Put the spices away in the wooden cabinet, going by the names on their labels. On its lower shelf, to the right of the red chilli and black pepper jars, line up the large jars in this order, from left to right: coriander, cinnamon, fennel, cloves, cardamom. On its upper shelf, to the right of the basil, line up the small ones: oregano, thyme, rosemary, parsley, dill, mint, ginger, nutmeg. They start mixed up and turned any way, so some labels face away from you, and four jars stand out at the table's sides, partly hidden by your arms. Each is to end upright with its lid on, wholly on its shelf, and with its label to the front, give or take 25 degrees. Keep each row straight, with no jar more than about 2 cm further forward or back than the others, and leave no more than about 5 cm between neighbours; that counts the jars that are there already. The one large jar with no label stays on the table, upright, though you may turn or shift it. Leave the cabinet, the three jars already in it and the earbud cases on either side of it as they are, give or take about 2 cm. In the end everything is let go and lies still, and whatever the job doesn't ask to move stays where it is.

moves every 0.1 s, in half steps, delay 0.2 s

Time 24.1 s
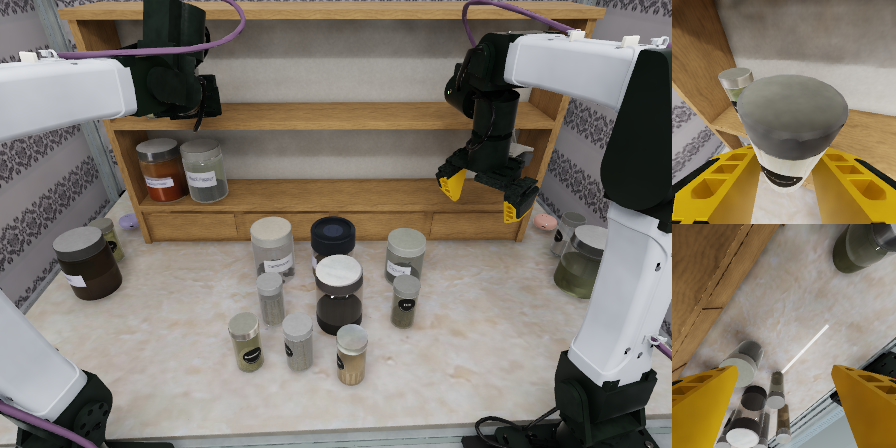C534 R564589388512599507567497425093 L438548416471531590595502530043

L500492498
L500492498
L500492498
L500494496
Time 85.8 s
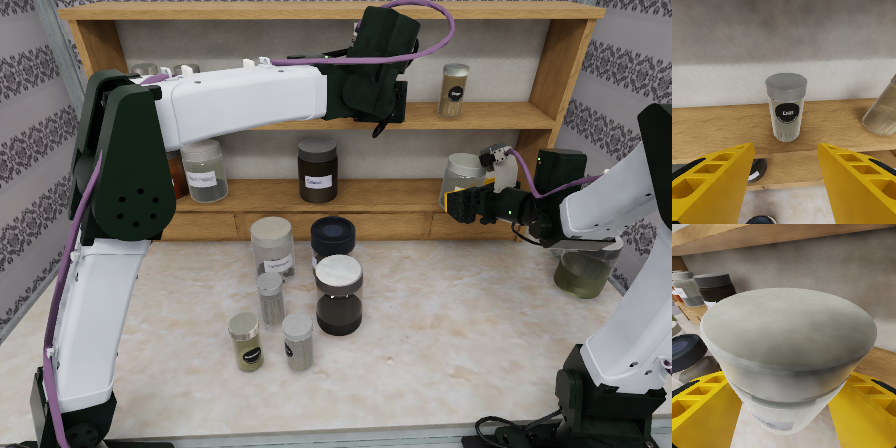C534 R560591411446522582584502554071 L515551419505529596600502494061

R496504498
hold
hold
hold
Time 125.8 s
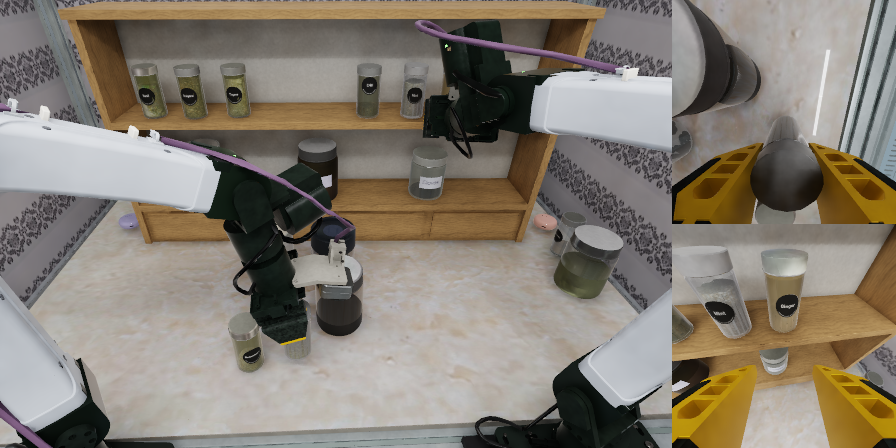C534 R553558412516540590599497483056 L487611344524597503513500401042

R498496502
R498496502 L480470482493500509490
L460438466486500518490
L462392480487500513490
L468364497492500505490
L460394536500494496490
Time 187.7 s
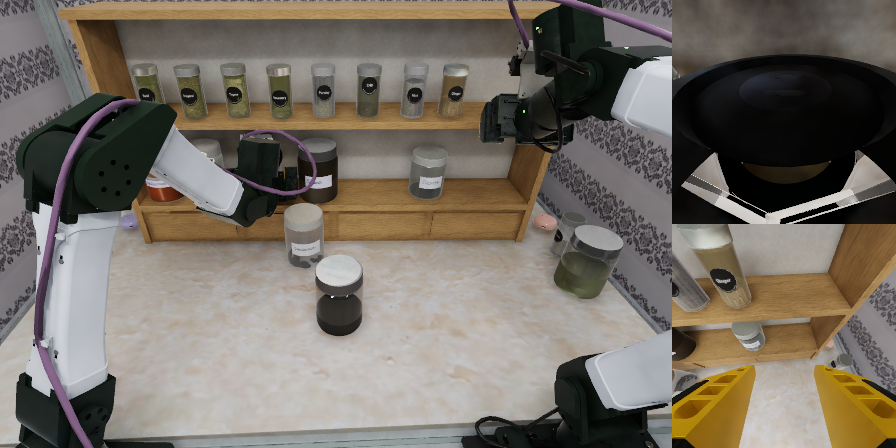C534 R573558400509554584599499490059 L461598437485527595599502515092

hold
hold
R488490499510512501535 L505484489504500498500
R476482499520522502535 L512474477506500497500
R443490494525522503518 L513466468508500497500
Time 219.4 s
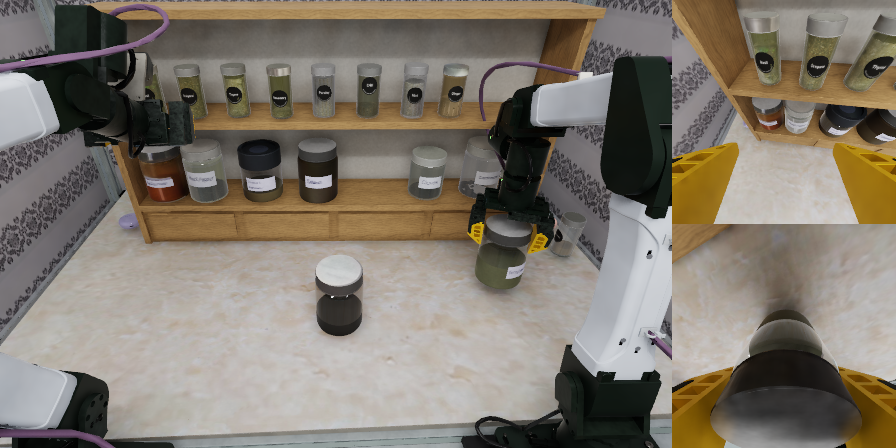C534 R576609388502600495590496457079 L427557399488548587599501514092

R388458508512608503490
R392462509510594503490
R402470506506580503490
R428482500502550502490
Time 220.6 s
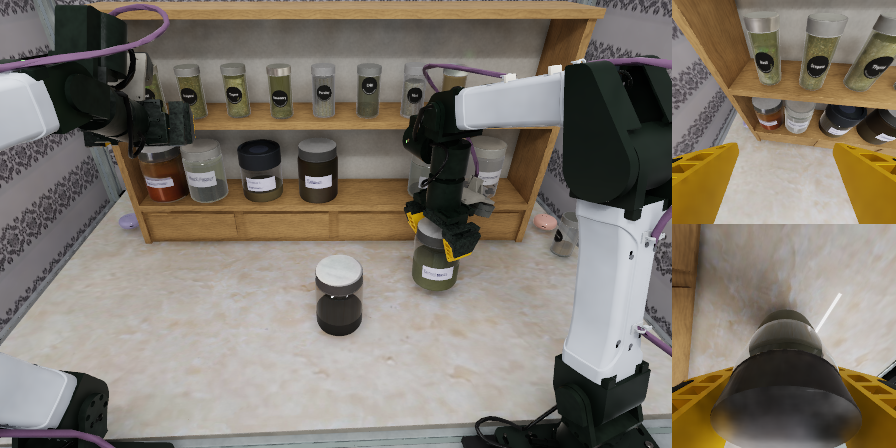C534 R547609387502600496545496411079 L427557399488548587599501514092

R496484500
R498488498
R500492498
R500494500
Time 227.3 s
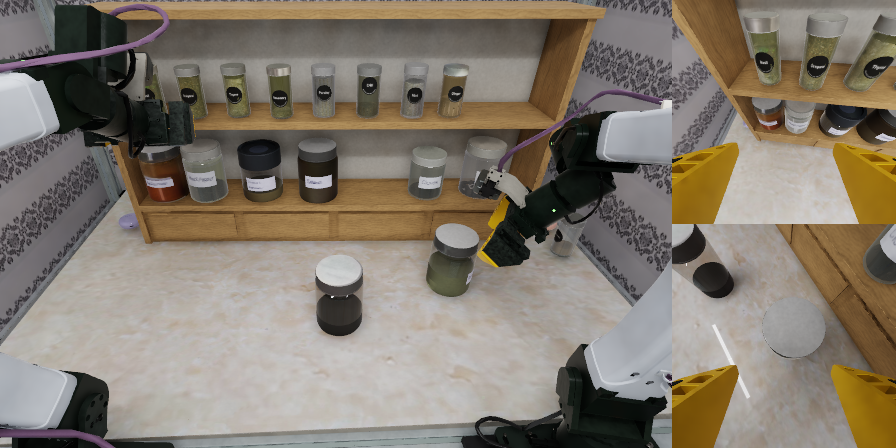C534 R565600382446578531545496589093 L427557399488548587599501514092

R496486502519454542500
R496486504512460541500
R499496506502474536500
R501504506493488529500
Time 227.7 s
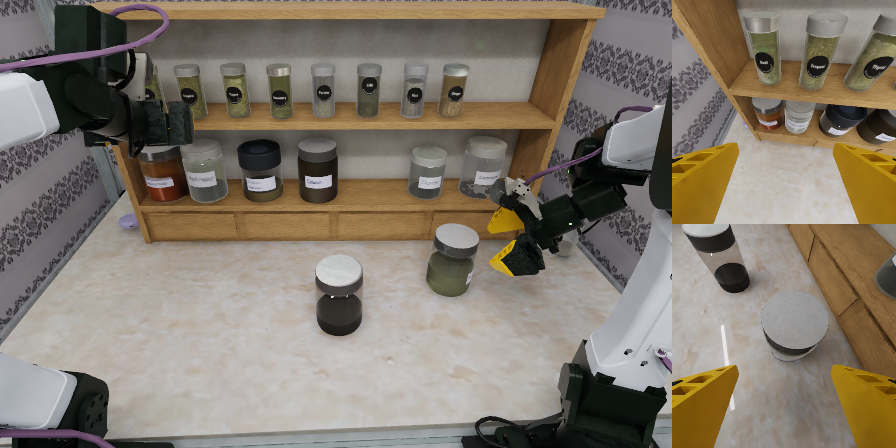C534 R568604383431568524528495596093 L427557399488548587599501514092

R494494501492496523500
R490482501494498519500
R486472499496500517500
R486472499496500517500
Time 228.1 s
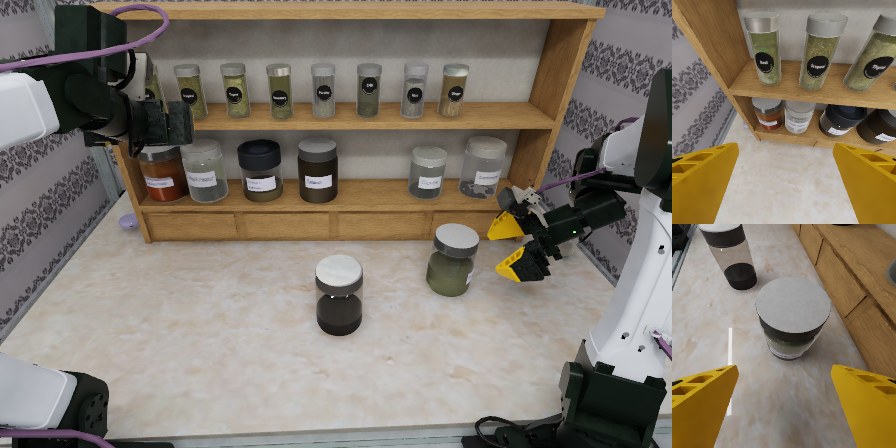C534 R571609384423562516518498598093 L427557399488548587599501514092

R486476498494502517500
R486476498494502517500
R488480497496502515500
R490486497495502511500
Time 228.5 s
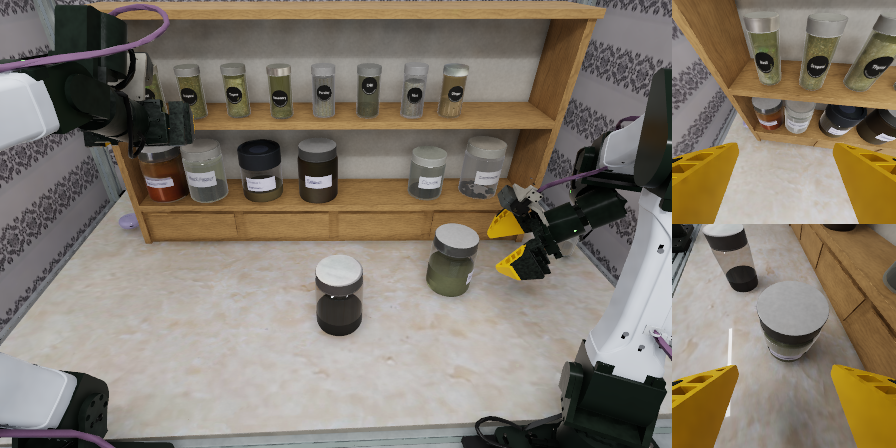C534 R571608385422560516518498598093 L427557399488548587599501514092

R494492497497500506500
R498496498
hold
hold
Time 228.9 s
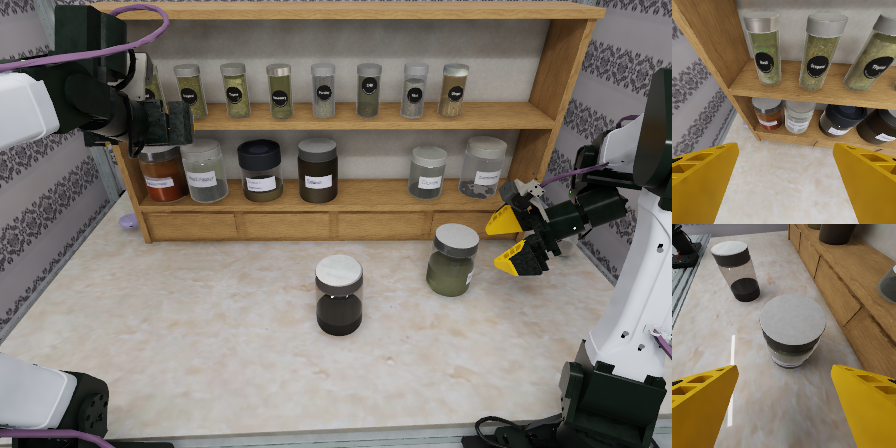C534 R569605385419556515519500598093 L427557399488548587599501514092

hold
hold
R489514527513502511500
R478524555526504521500
R462544558529504531500
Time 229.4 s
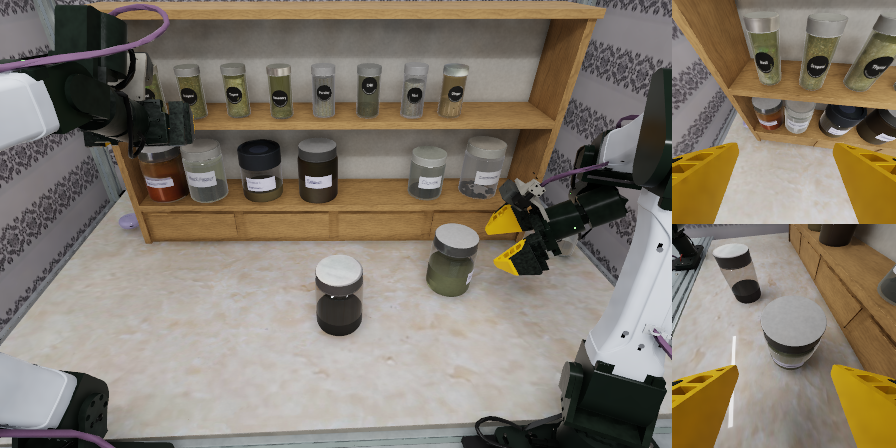C534 R569605385418555515519501598093 L427557399488548587599501514092

R451556549526502533500
R441558528518498532500
R444554520513498531500
R451544511509498525500
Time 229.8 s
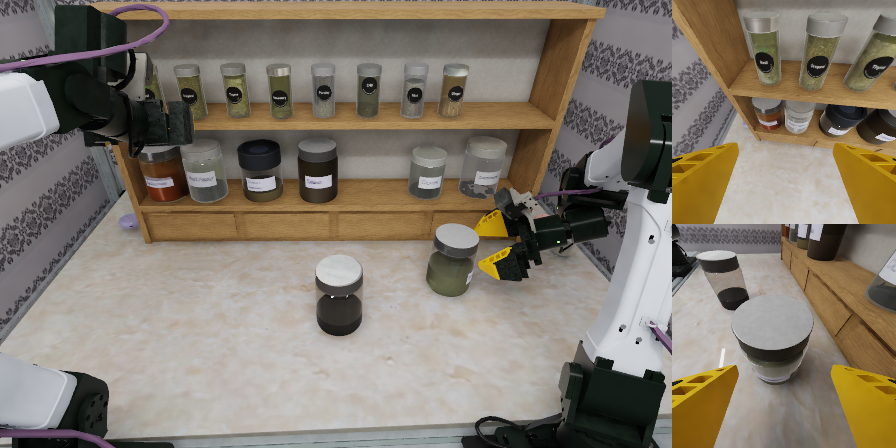C534 R565612391411541521521495598093 L427557399488548587599501514092

R456540505504498522500
R464532502504498516500
R470528497501498514500
R475524491497498510500
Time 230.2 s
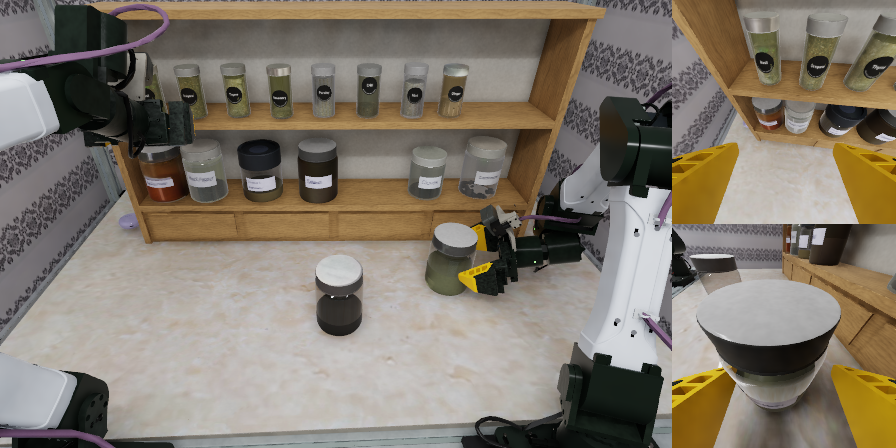C534 R558619392407530521520496598093 L427557399488548587599501514092

R476522482491498509500
R478518484490498505500
R483514488494498505500
R485510492
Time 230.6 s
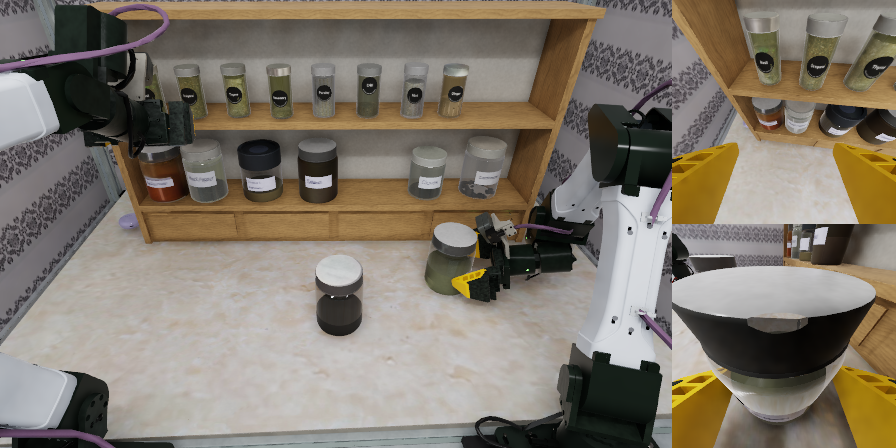C534 R556622391405526520520498598093 L427557399488548587599501514092

R487510491
R487510491
R487510491
R489508493
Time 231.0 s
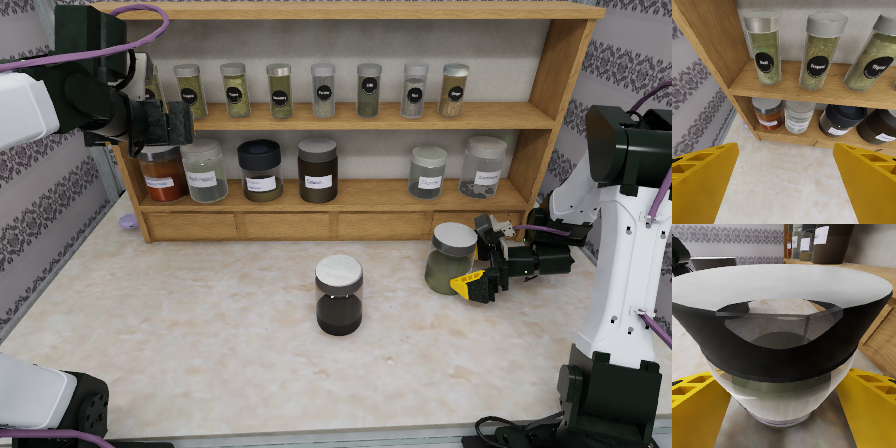C534 R555622391405525519520499598093 L427557399488548587599501514092

R496504496
R498502500498500500460
R500502500498500498460
R500502498498500498460
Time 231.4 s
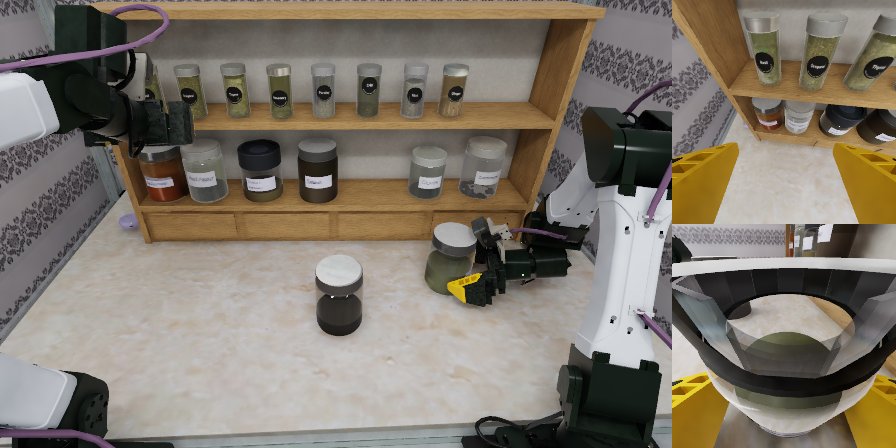C534 R554623390405524519519500598086 L427557399488548587599501514092

R500502498498500498460
R500502498498500498460
R499468494494500499490
R499434492492500501490
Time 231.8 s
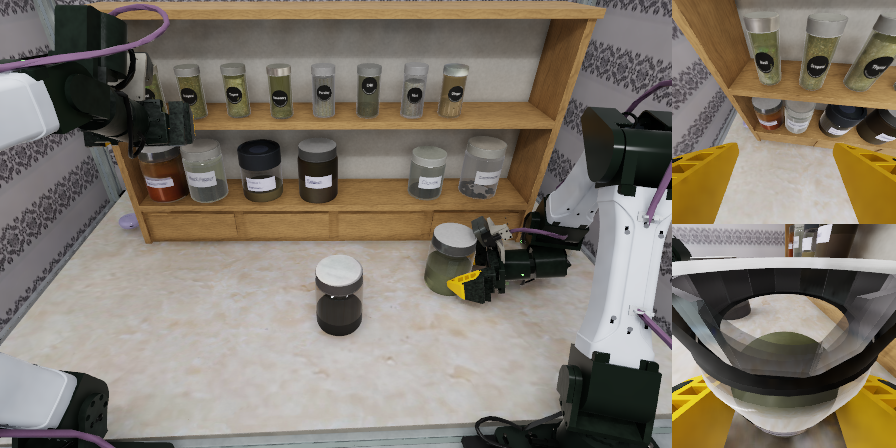C534 R554623390405524519520500598079 L427557399488548587599501514092

R499424494496500498490
R500416502502500500490
R501424510510500501490
R501436512510500503490
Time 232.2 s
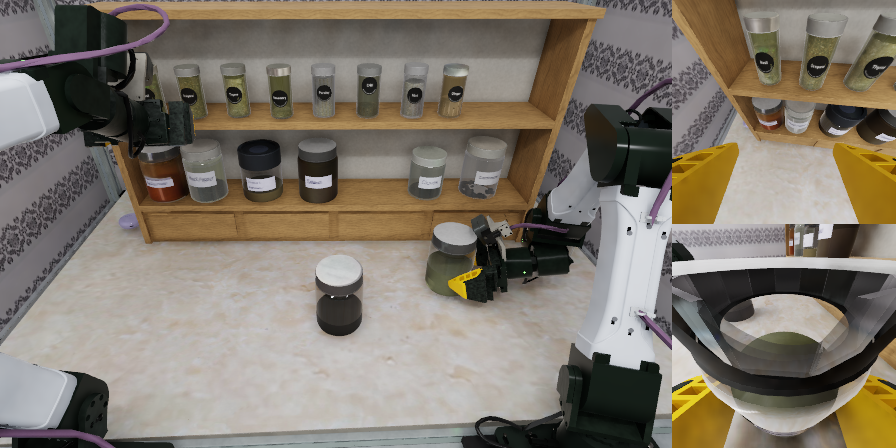C534 R554621389405527517519505598079 L427557399488548587599501514092

R501446512510500503490
R501446512511502505490
R501446514513502505490
R502446516515502504490
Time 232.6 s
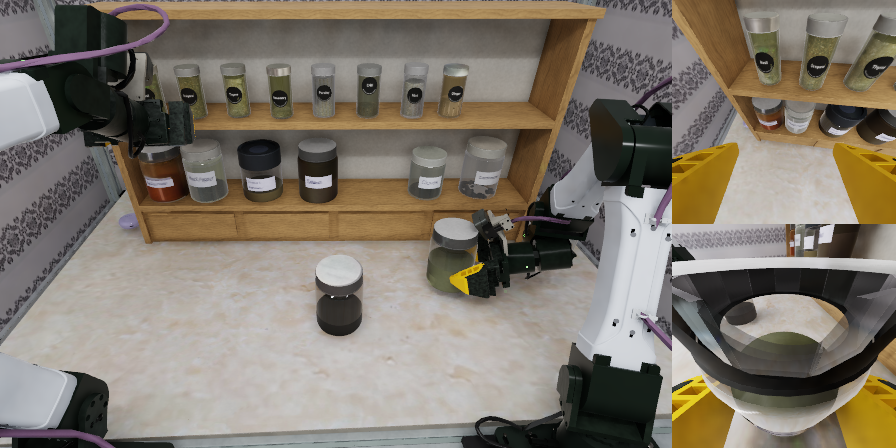C534 R554619388405528516519506598079 L427557399488548587599501514092

R502450516513502505490
R501462512511502505490
R499480506505502506490
R498492500
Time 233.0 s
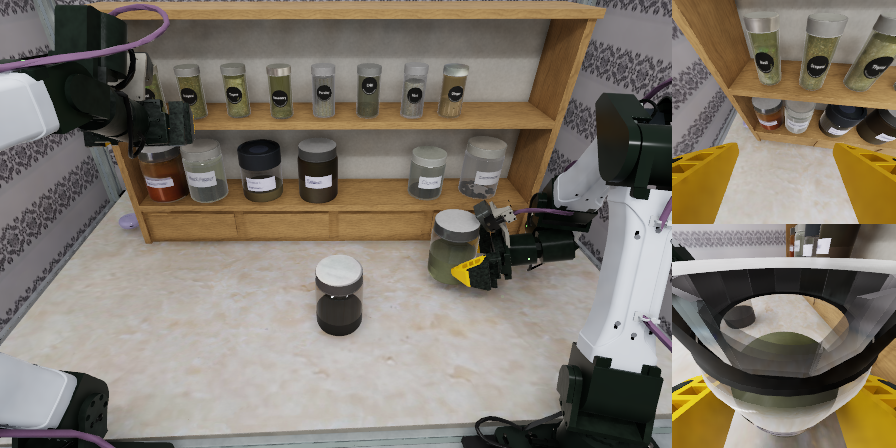C534 R554615389406528518519502598079 L427557399488548587599501514092

hold
hold
hold
hold
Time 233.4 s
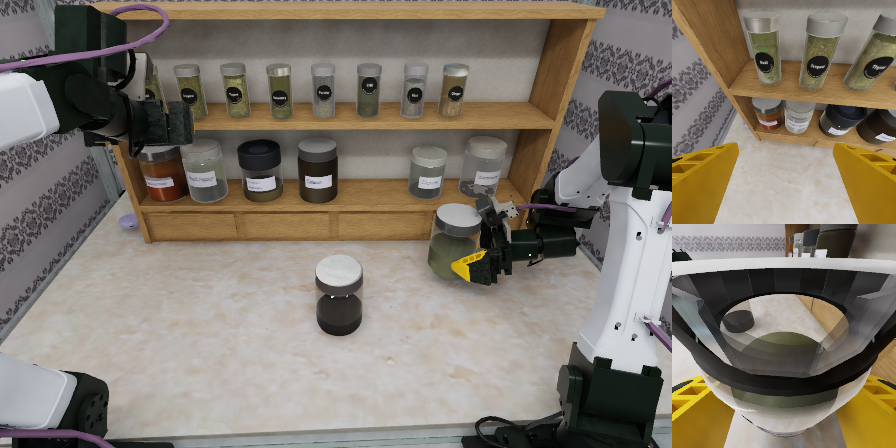C534 R554612390405526519519501598079 L427557399488548587599501514092

hold
hold
R502502518502506500490
R504500536504514500490
R500490542506520499490
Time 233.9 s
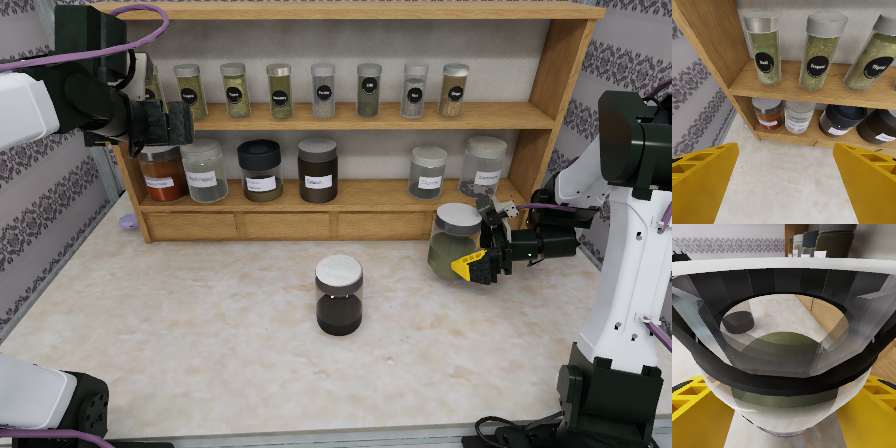C534 R554612390405525519520502598079 L427557399488548587599501514092

R495480543508522499490
R490472541510522499490
R491470543514522499490
R495470543514526497490
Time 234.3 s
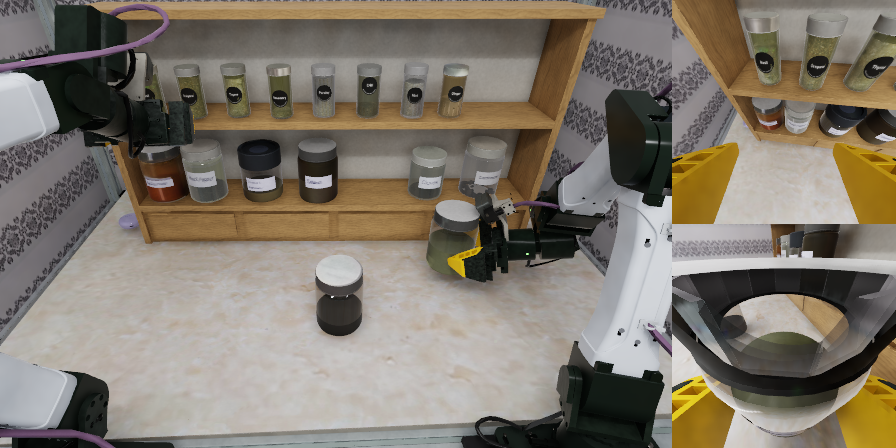C534 R553611392407525527529504596079 L427557399488548587599501514092

R497470545515532494490
R500466554515544492490
R503462564517554492490
R504454574515572494490
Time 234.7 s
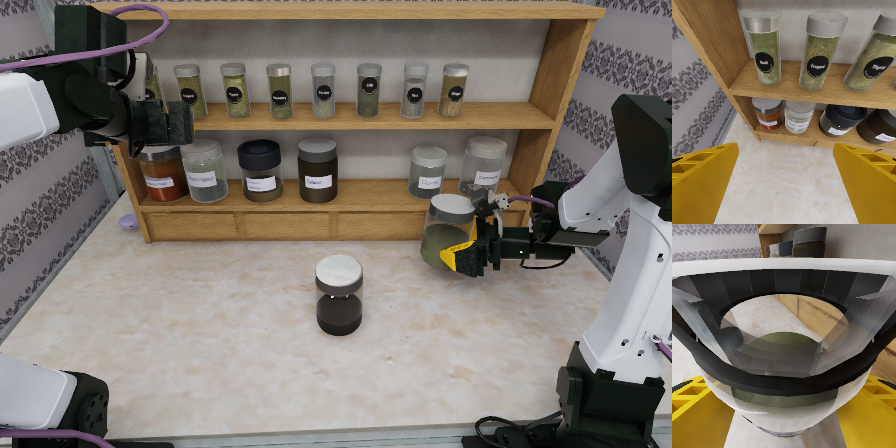C534 R551608392409523534537507593079 L427557399488548587599501514092

R508446578516588496490
R508448572517594494490
R511448569519598490490
R515446569523596488490
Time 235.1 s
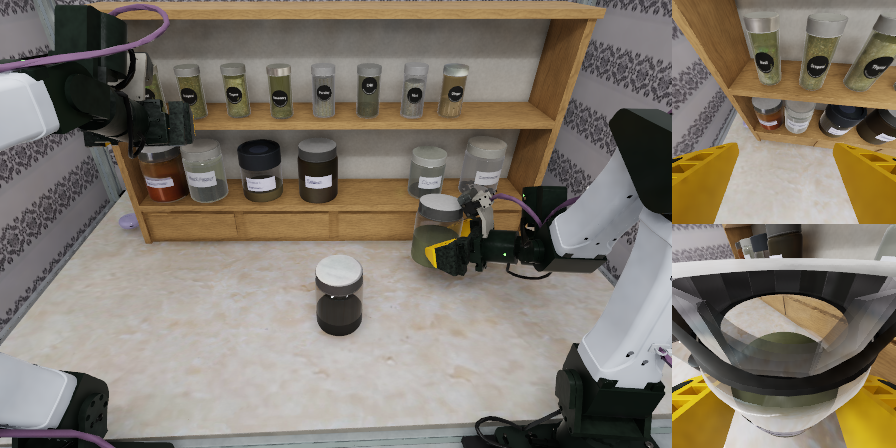C534 R546609393421530553559513580079 L427557399488548587599501514092

R521440566525596485490
R527430565529594487490
R531424561531596489490
R532420557531596491490
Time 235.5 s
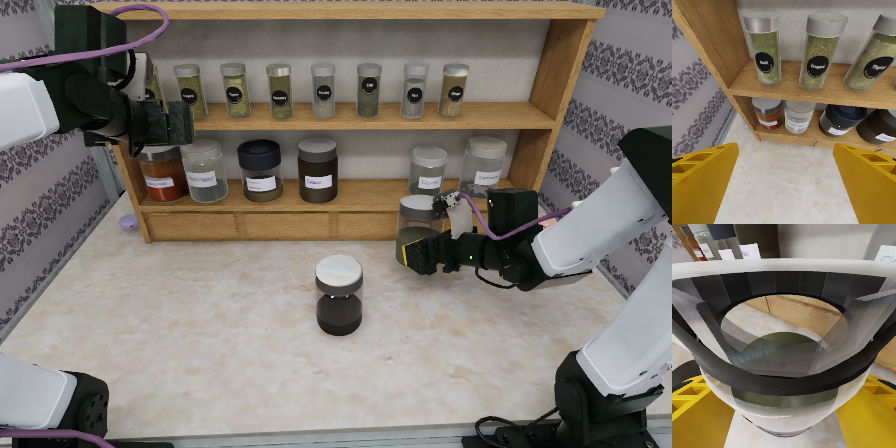C534 R539609393439539569577511562079 L427557399488548587599501514092

R530410557533598492490
R521390562538598496490
R513370565544598499490
R497368563545588505490
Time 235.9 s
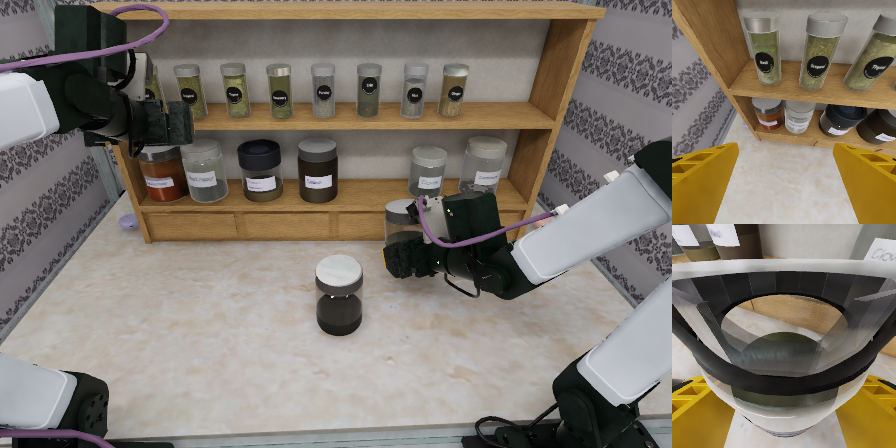C534 R534610392467546582593498538079 L427557399488548587599501514092

R488386554539578508490
R482408562533562511490
R478422573532548513490
R495438583530540513490
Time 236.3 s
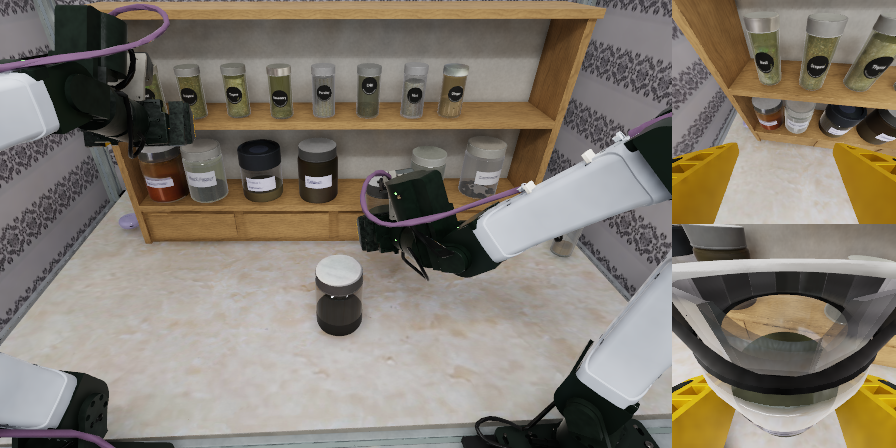C534 R525598397487539591598493516079 L427557399488548587599501514092

R509450584527534511490
R519450566527532511490
R524444556529530511490
R523436546532528513490
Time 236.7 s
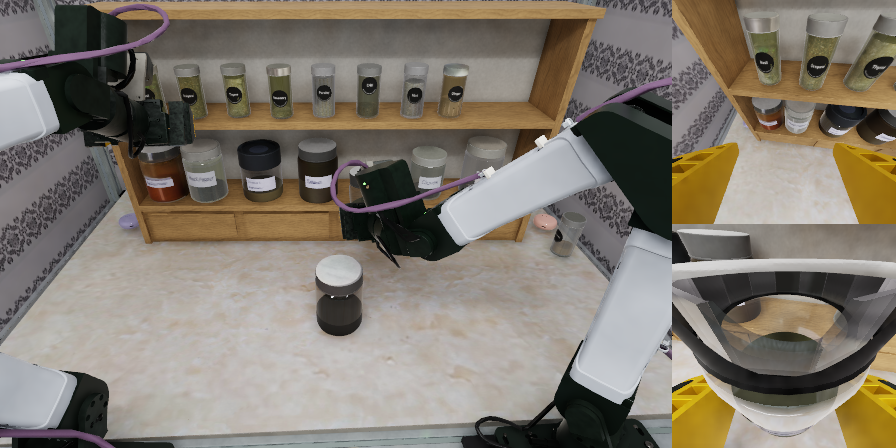C534 R519598403492539592599493512079 L427557399488548587599501514092

R519432542532528513490
R519432542532528513490
R519432542532528513490
R522434540532528513490
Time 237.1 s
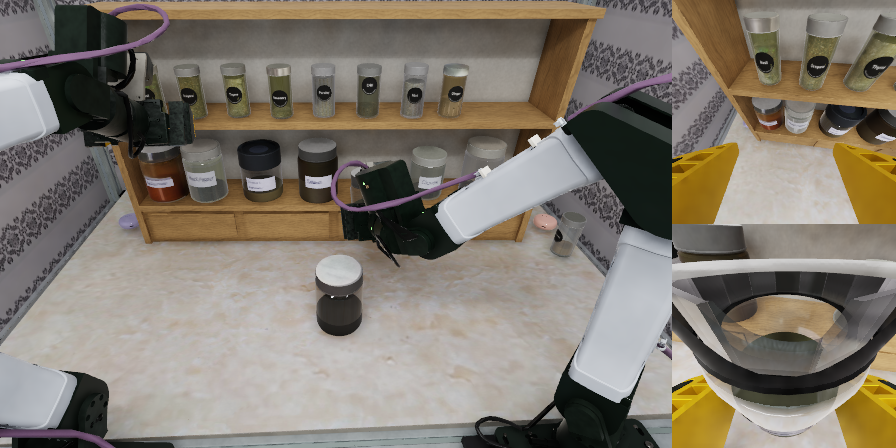C534 R519599404493540592599492511079 L427557399488548587599501514092

R525438531530526513490
R525444524527524511490
R518452516523518510490
R513460513519514508490
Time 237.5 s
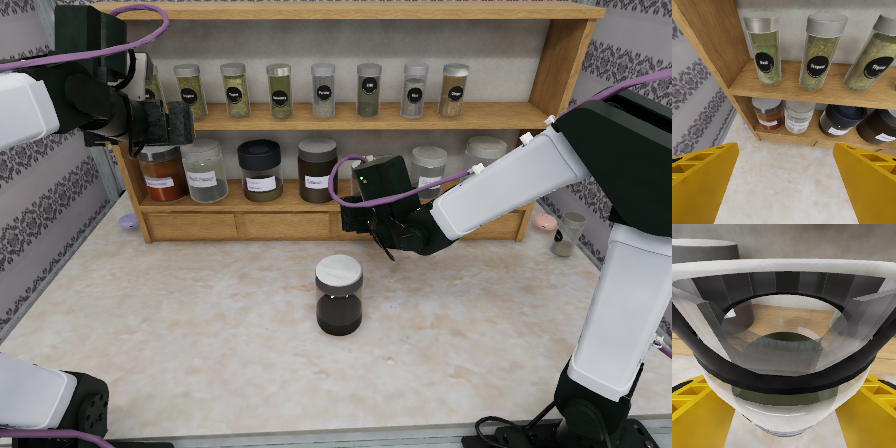C534 R520596408496535594600494506079 L427557399488548587599501514092

R509470509515510506490
R507480505509506505490
R502490504504504502490
hold
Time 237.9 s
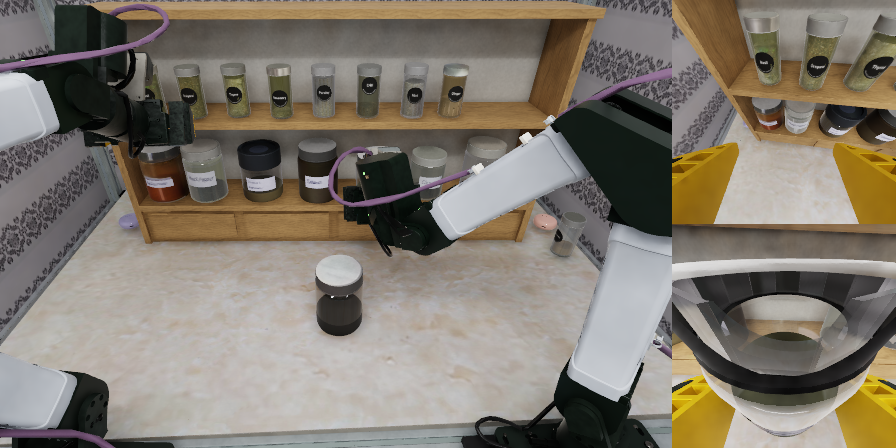C534 R522592409501528596600496500079 L427557399488548587599501514092

hold
R498504498
R498506498
R498506498
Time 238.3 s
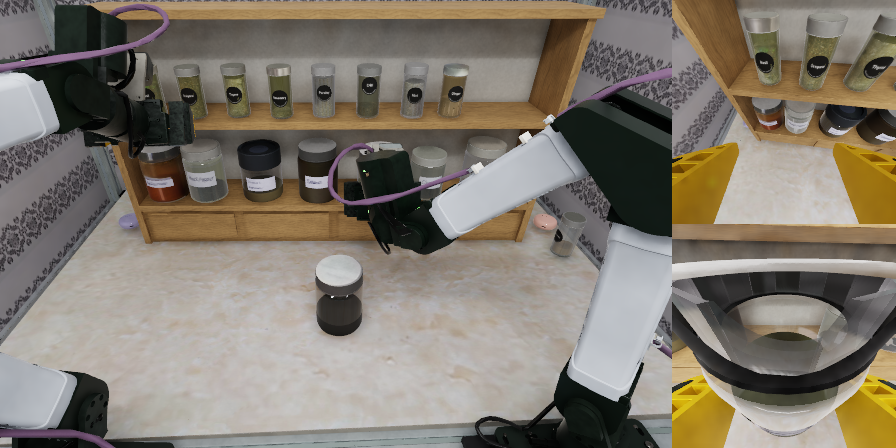C534 R522590410503525597600498498079 L427557399488548587599501514092

R498506498
R498504498
R498504498
R498504498
R498504498
R496506523500496500490
R495510549500492502490
R497514567500492502490
R499510570502494504490
R495506563502496504490
R490504557504494504490
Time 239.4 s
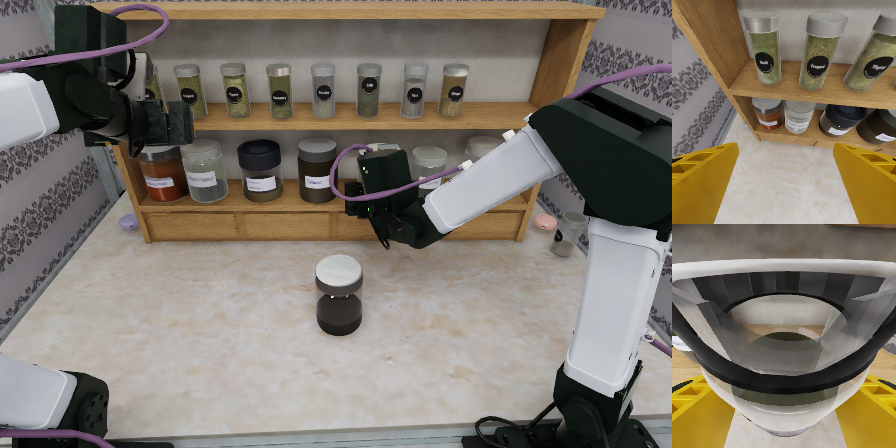C534 R523593415503528596600496498079 L427557399488548587599501514092

R490510553502494504490
R493520551502496502490
R497522549500496502490
R497528545
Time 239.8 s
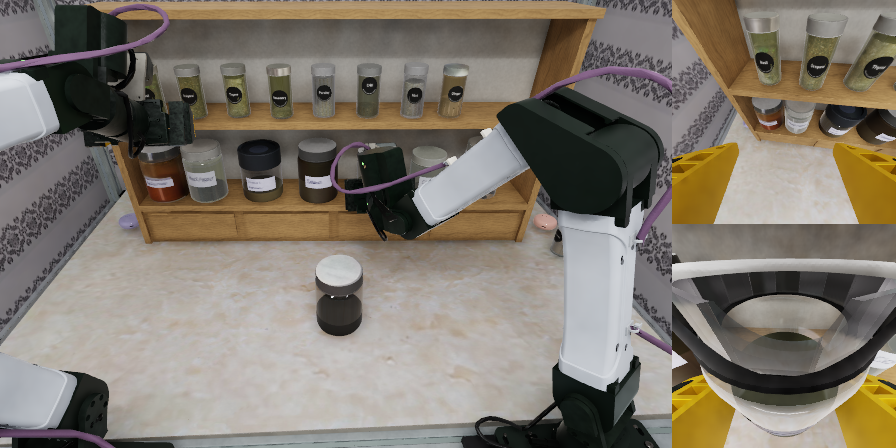C534 R523597426503529596600495498079 L427557399488548587599501514092

R498530536496496498490
R497534530494496497490
R496536523493496495490
R496538519491496495490
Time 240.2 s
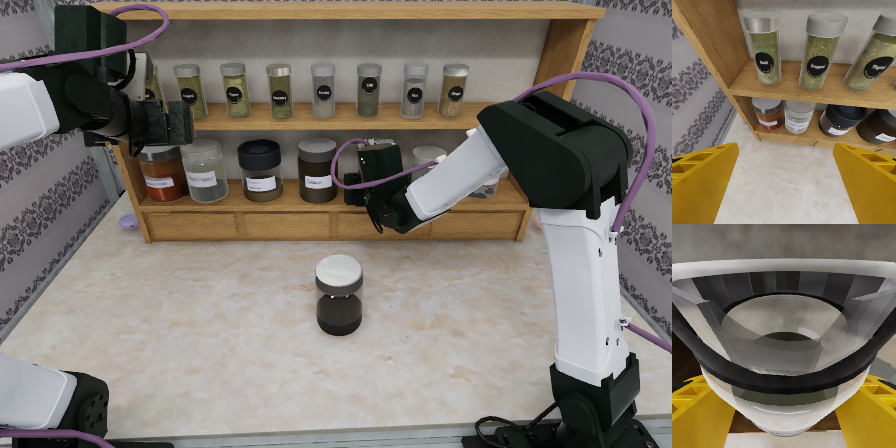C534 R523598434504527596600497497079 L427557399488548587599501514092

R497518510496496496490
R498498504498496500490
R502498498
hold
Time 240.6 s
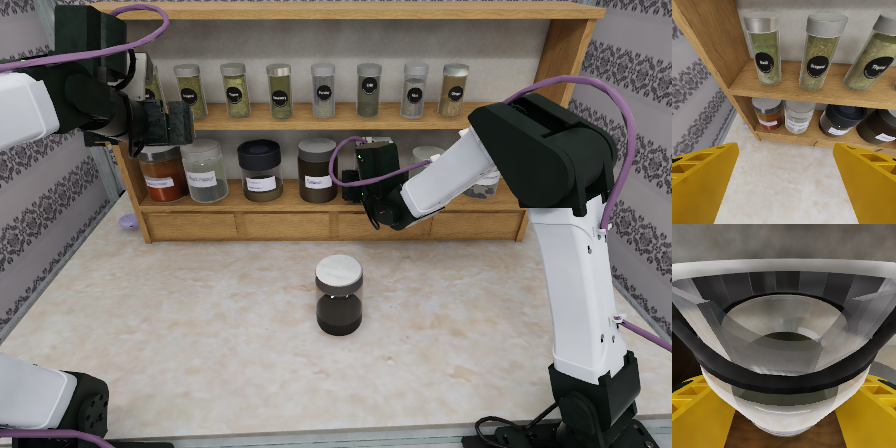C534 R522598437504526597600498497079 L427557399488548587599501514092

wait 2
R502500498498496498515
R502500498498496498515
R502500498498498498514
R500500496
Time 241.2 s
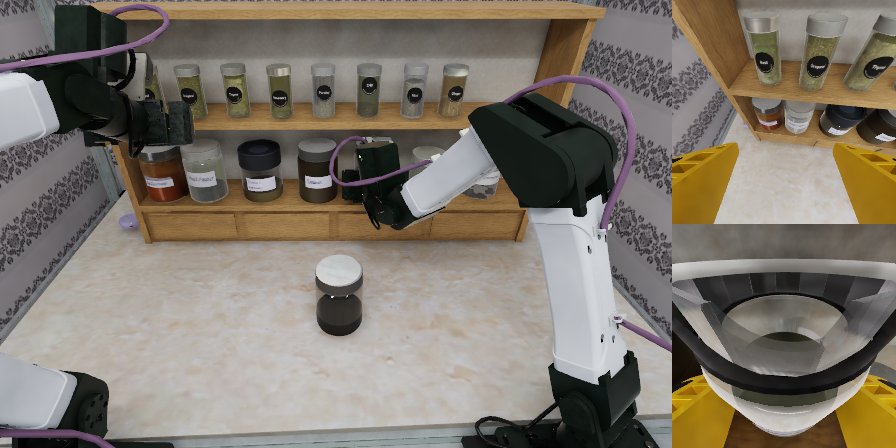C534 R522598437503526597600498497086 L427557399488548587599501514092

R500500496
R502500496
R502496496
R502494496
R502500496
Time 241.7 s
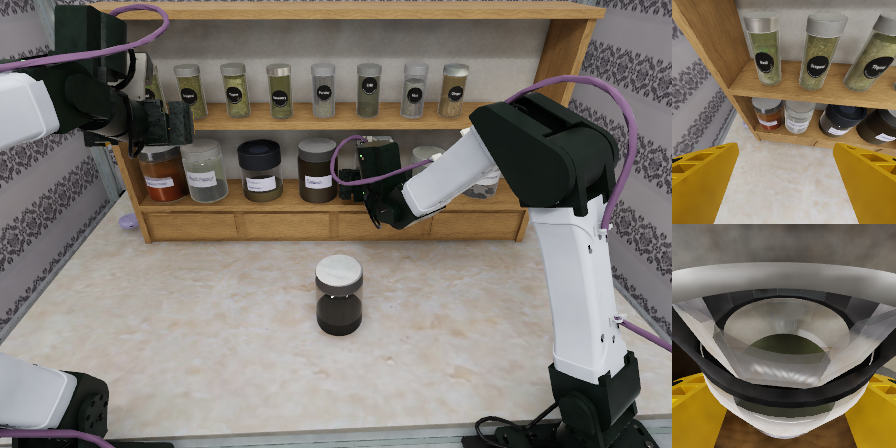C534 R522598437503525597600498498093 L427557399488548587599501514092

R502506498
R502510498
R502510498
R500510498
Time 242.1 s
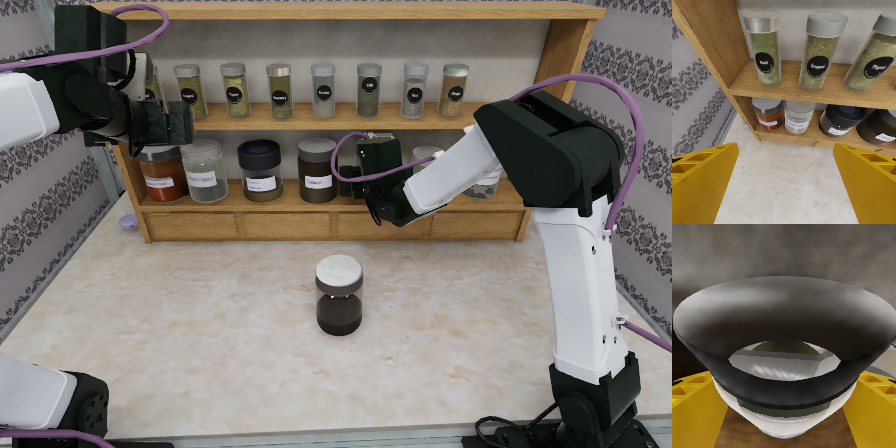C534 R522596437503525597600498498093 L427557399488548587599501514092

R500508498
R500506498
hold
hold
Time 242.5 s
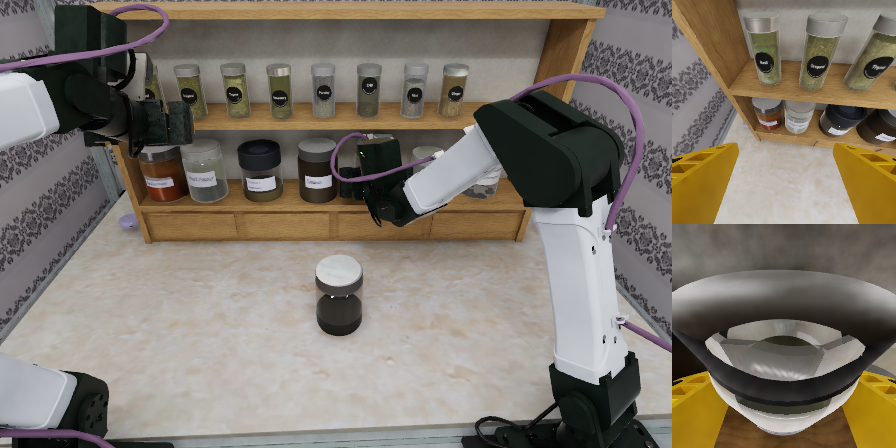C534 R522597437503526596600498498093 L427557399488548587599501514092

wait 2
R495490487502498502500
R489480473
R492474463502500504500
R499476454
R502488443
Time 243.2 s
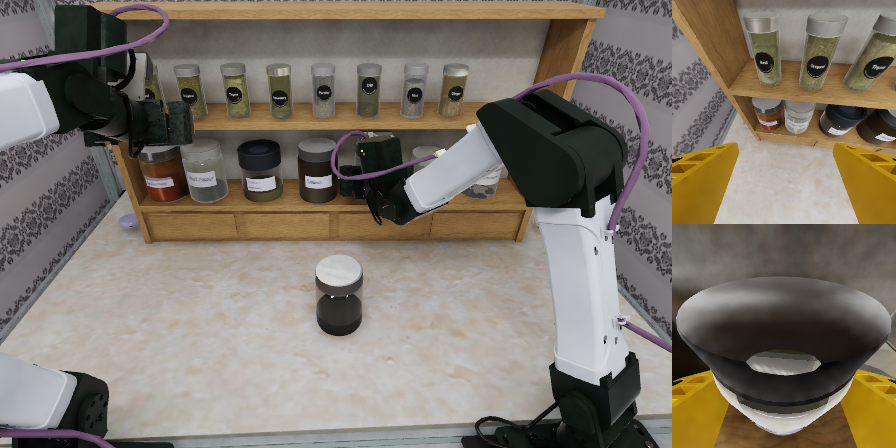C534 R522594436502525597600498498093 L427557399488548587599501514092

R506480439502506502500
R511482416496506500500
R519498395488504499500
R547526396474500497474
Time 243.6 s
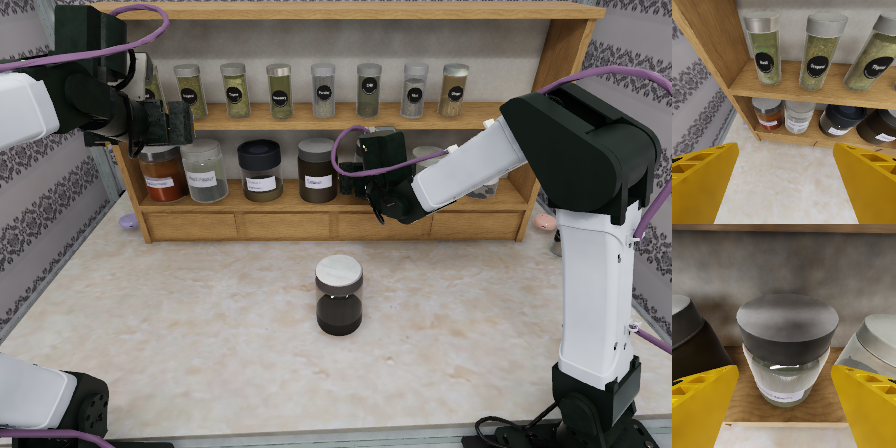C534 R522590430501525597600498500093 L427557399488548587599501514092

R575550408463496496474
R608574422453494495486
R631590428445494494500
R643592428441494496500
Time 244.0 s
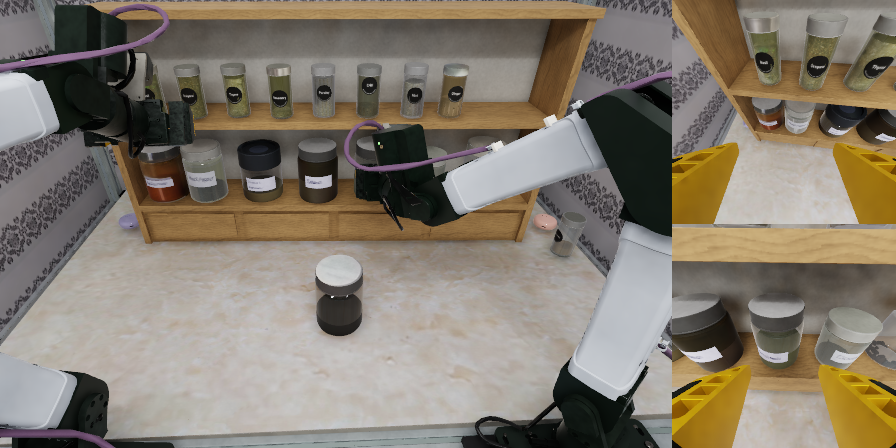C534 R528585415498532595600498503068 L427557399488548587599501514092

R639586423441490498500
R634580433443488498500
R629574444445484498500
R632578460443486498500
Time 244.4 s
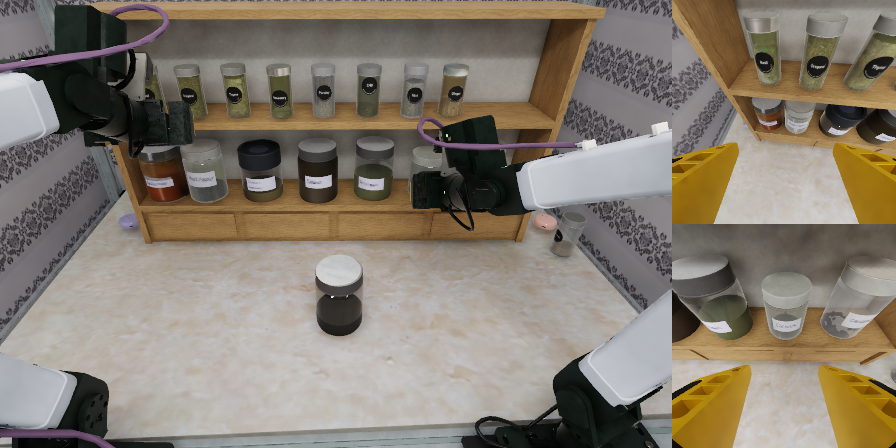C534 R553590407500550586600499501067 L427557399488548587599501514092

R635576467443486498500
R639558485450492501500
R643552499452494503500
R633558502452496505500
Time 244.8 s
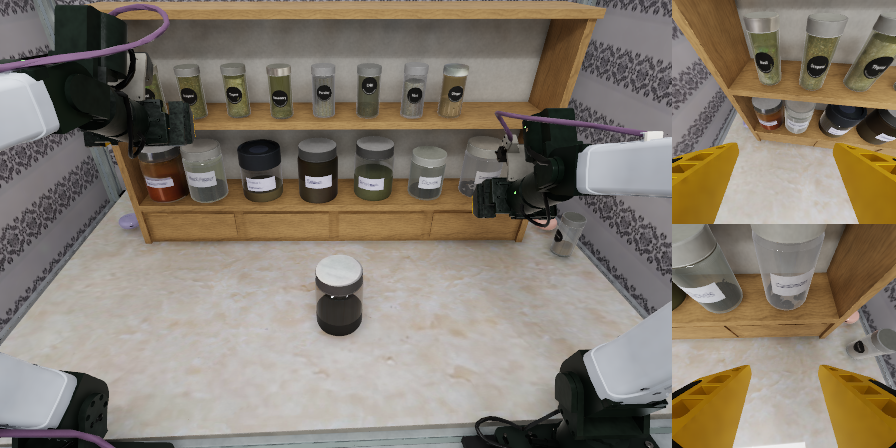C534 R582596403504568573600498496067 L427557399488548587599501514092

R625558501454498505500
R603554501460500506500
R591550500465500508500
R573550502473502509500
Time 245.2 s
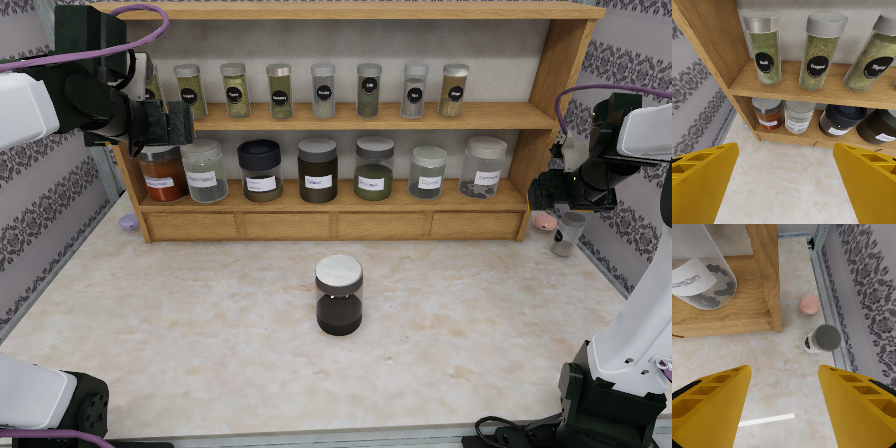C534 R608598406508580559599497490067 L427557399488548587599501514092

R561554504477506510500
R530554497481502510500
R508548495485500510500
R493542491487498509500
